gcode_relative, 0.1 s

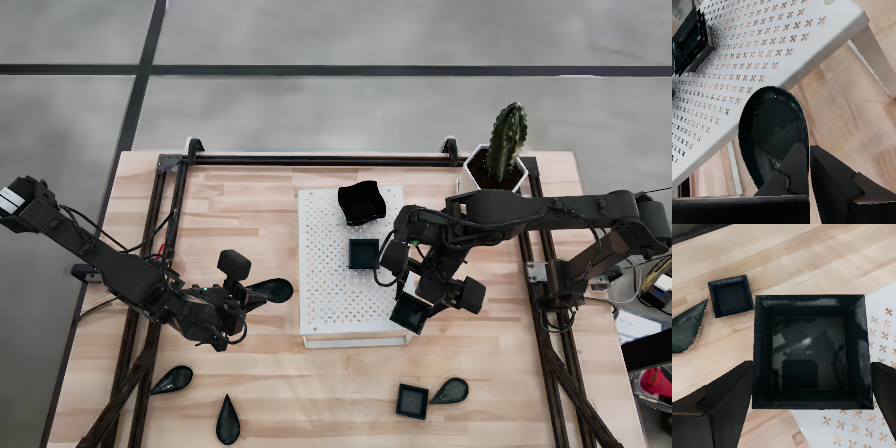R -72 -119 214, -45 32 -84, 45 89 10, 60. L -57 171 174, 24 -74 -62, -74 28 -62, 1. Camera -305 24 1040, 43 0 -90, 1 -100 0

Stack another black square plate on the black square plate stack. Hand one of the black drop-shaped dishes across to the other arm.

T1 G91 G1 X4.4 Y3.0 Z0.9 A-0.1 B0.2 C-2.2 S49.9
T2 G91 G1 X-0.3 Y-2.0 Z1.5 A0.0 B0.1 C0.1 S0.0
